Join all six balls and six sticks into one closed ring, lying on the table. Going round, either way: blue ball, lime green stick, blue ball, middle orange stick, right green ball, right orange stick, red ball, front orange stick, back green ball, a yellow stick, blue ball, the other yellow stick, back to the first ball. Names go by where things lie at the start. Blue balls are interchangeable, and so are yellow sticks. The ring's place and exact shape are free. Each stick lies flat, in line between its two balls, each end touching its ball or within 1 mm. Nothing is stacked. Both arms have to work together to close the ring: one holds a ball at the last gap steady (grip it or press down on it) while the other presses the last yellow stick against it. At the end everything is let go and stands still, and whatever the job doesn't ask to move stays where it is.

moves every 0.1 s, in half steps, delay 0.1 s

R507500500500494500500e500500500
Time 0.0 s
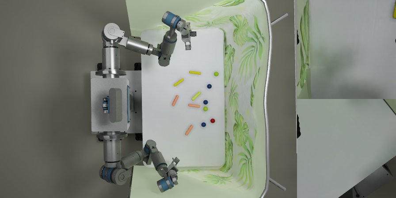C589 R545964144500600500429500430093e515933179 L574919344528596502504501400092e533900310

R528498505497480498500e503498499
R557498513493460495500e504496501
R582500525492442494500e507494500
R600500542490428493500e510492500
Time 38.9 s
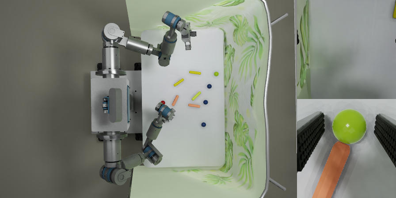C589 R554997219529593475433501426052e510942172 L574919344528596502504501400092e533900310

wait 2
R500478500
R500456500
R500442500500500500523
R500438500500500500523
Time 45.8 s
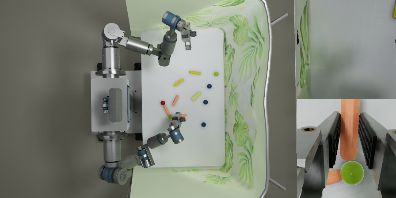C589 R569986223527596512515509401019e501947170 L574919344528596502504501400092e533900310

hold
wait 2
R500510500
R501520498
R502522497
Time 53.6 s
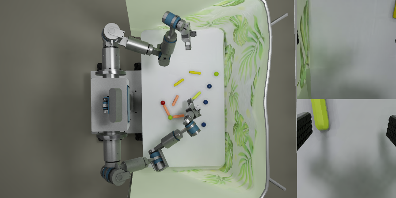C589 R603986245535590526557502418074e523932167 L574919344528596502504501400092e533900310

R578486510502490490500e535462495
R548490504500496493500e521476498
R519496501e507490500
hold
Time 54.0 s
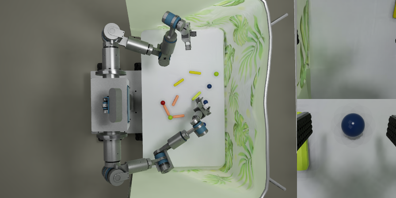C589 R614984247538588528560500420074e529926166 L574919344528596502504501400092e533900310

hold
hold
hold
R505510503500500500475
R509522504500500500475
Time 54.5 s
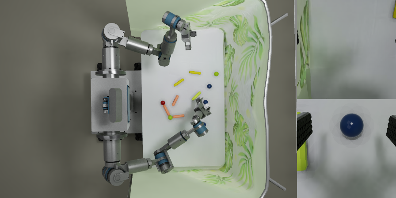C589 R614985246538588528560500420071e529926166 L574919344528596502504501400092e533900310

R511526505500500500483
R508522506
R504522505e486510520
R502526504e484514520
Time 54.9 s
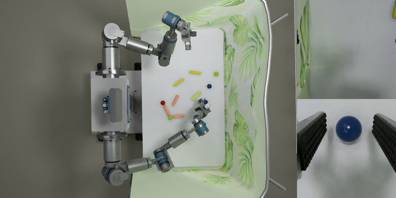C589 R617990247539588528560499420048e528926168 L574919344528596502504501400092e533900310

R502528504
R502516501
R500514500
R500520500
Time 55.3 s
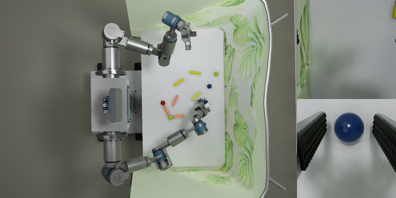C589 R617994248538588528560500420048e526928170 L574919344528596502504501400092e533900310

R500518500
R500512500
R500506500500498500477e492506509
R500502500500500500477e492506509
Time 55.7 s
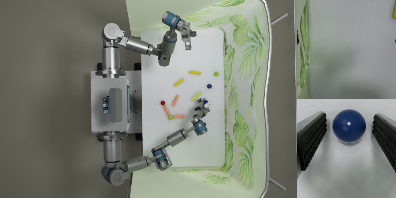C589 R617997247538588528561499420041e525929171 L574919344528596502504501400092e533900310

R499500502502500501485
R499500502500500500492
R500500500500500500492
R501500498500500500492
R500478500
R499456502
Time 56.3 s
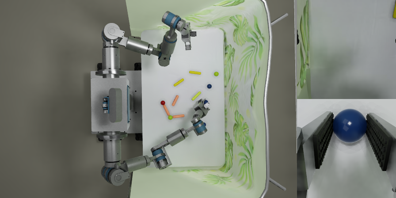C589 R617996247538588528560499420034e525929172 L574919344528596502504501400092e533900310

R500444500
R502438501
R500464500
R500490500
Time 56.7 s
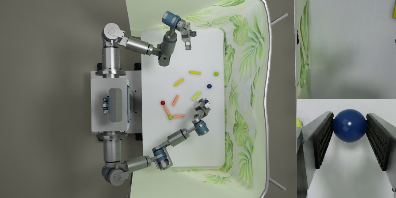C589 R617985249538588529561499421034e527926172 L574919344528596502504501400092e533900310

hold
hold
R492502497499502502490e497504501
R474508489498508503490e484518499
R448512476498518503490e469538496
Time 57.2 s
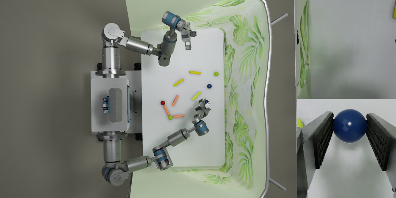C589 R614986247538589527558500419034e525929171 L574919344528596502504501400092e533900310

R427514461495526504490e452552491
R418510446495532504490e443556494
R416502435497538501490e434558493
R418498429500542500490e434554490
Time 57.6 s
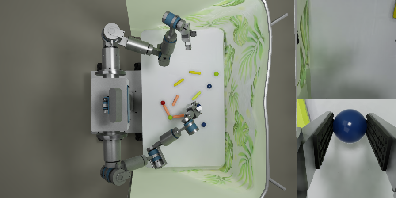C589 R598987237541590516537499407034e515938170 L574919344528596502504501400092e533900310

R426494431501542498490e440544492
R442492443501534498490e452532496
R465494463501520498490e470520498
R486498485500508500490e488508499
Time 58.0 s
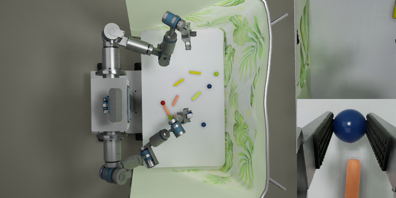C589 R586985225545589506513500401033e506945169 L574919344528596502504501400092e533900310

R497500498
hold
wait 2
R501512498
R501520498
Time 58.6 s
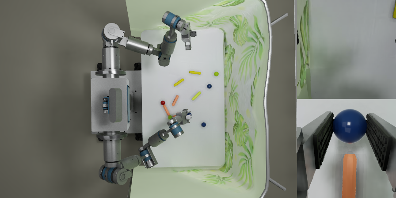C589 R586985225545589506513500401033e504946169 L574919344528596502504501400092e533900310

R501522498
R501520498
R501518498
R500516500
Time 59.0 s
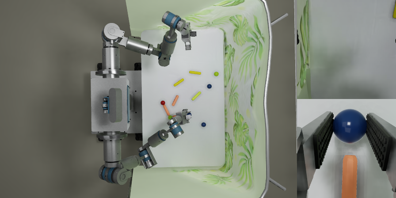C589 R586990225545589506512500401033e503947168 L574919344528596502504501400092e533900310

R501516498
R501514498
R500512500
R500508500
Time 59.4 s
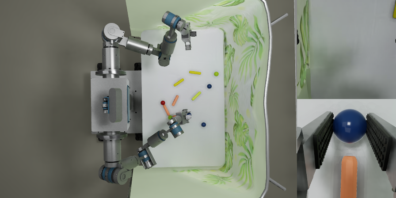C589 R587992225545589506512500401033e502948167 L574919344528596502504501400092e533900310

R498508499e504500488
R500508500e504500488
R501508498
R500508500
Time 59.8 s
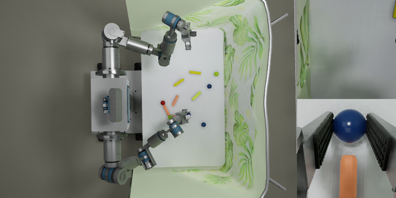C589 R587994224545589506512500401033e502948166 L574919344528596502504501400092e533900310

R500506500
R500506500
R500506500
R499506502
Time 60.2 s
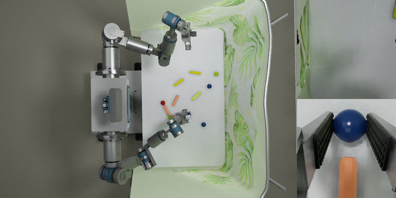C589 R587995224545589506512500401033e502949166 L574919344528596502504501400092e533900310

R497502501
R496500499
R496500499
R496502499
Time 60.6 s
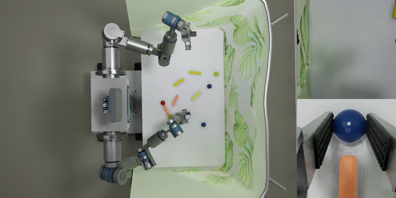C589 R586996224545589506512500401033e501949165 L574919344528596502504501400092e533900310

R496502499
R496502499
R494500501
R494500501
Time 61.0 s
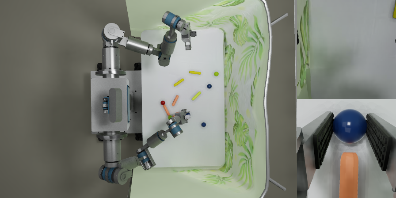C589 R585996224545589506512500401033e501949165 L574919344528596502504501400092e533900310

R496500499
hold
hold
hold
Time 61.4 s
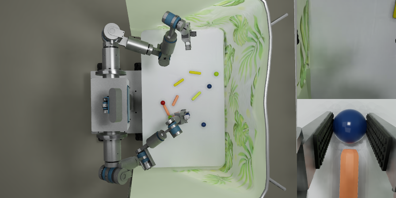C589 R584996224545589506512500401033e500949165 L574919344528596502504501400092e533900310

hold
R497500501
R496500499
hold
R497500501
R496500499
hold
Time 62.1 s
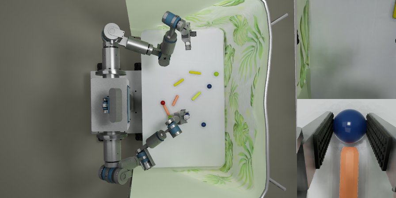C589 R584996224545589506512500401033e500950165 L574919344528596502504501400092e533900310

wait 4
R498500499
R496500499
hold
hold
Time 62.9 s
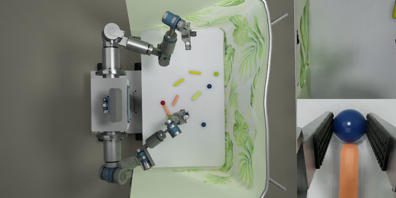C589 R583996224545589506512500401033e499950165 L574919344528596502504501400092e533900310

hold
hold
R500500500500500500521
R500500500500500500521
R501500498500500500517
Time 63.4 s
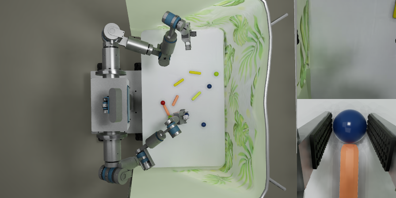C589 R583996224545589506512500401050e499950165 L574919344528596502504501400092e533900310

hold
hold
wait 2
R500478500
R500456500
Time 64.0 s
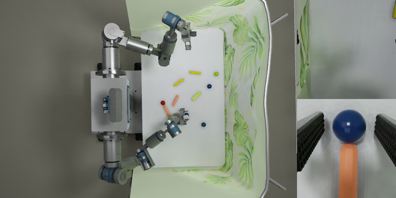C589 R582996223544590505512500401052e500949165 L574919344528596502504501400092e533900310

R502442501501500498523
R500440500500500500523
R502464501500500500515
R501488503
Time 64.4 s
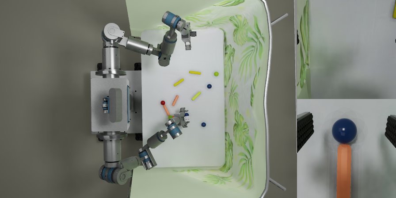C589 R583985223545589505512500401074e504947166 L574919344528596502504501400092e533900310

hold
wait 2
R506502509500494500500e504496501
R520504534499482502500e518488510
R538506565499468502500e531476522
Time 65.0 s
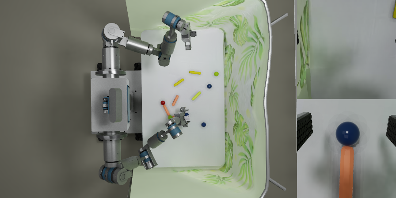C589 R585985226544590507518499402074e506945168 L574919344528596502504501400092e533900310

R549502590501458503500e541466529
R555500604502452501500e548458533
R554496608503450499500e548454533
R550492603504454498500e545452534
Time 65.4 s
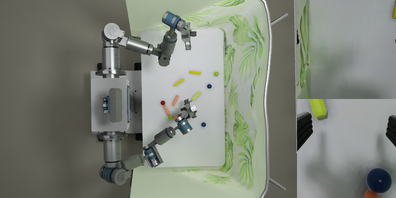C589 R595986246538590522551499414074e514938174 L574919344528596502504501400092e533900310

R542488590505462496500e537456528
R533488569503470495500e527466521
R518492541502482497500e515478513
R506496516e504494505
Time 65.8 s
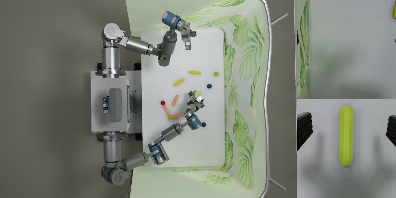C589 R602984261534588532569500428074e520931178 L574919344528596502504501400092e533900310

hold
hold
hold
hold
R496510495500500500462
